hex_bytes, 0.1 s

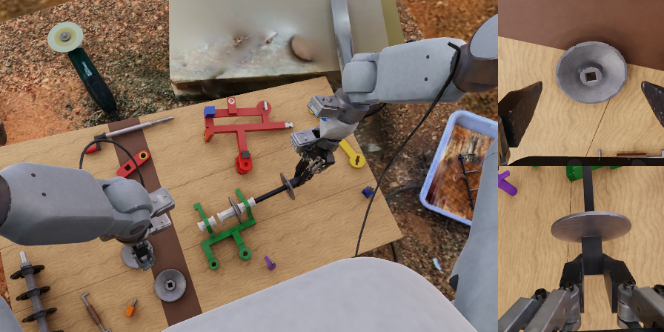R 115 1037 313, -39 80 -46, -40 30 86, 17. L -254 1056 157, -14 99 -9, 55 0 -83, 86. Camera 1213, 0 95 32, 100 0 0

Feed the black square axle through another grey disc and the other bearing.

800800800800800800FFF80480D8287F67F97CF25D
